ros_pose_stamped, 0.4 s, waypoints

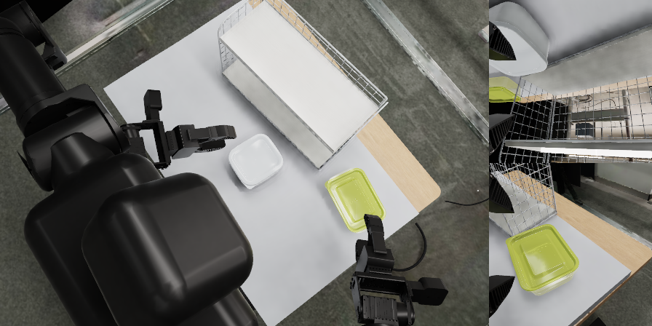R 383 -174 150, 48 50 -72, -48 -53 -69, 70. L 251 185 151, 82 -32 -47, 44 -17 88, 61. Camera 130 -51 1098, 12 17 -98, 81 -58 0
right_pose: {position: {x: 0.3830, y: -0.1740, z: 0.1504}, orientation: {x: -0.863, y: 0.338, z: -0.142, w: 0.346}}
right_gripper: {position: 0.0697}
left_pose: {position: {x: 0.2509, y: 0.1850, z: 0.1507}, orientation: {x: 0.708, y: 0.483, z: 0.289, w: 0.427}}
left_gripper: {position: 0.0614}

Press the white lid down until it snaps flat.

right_pose: {position: {x: 0.3830, y: -0.1740, z: 0.1504}, orientation: {x: -0.863, y: 0.338, z: -0.142, w: 0.347}}
right_gripper: {position: 0.0701}
left_pose: {position: {x: 0.2453, y: 0.1907, z: 0.1515}, orientation: {x: 0.708, y: 0.481, z: 0.291, w: 0.427}}
left_gripper: {position: 0.0703}
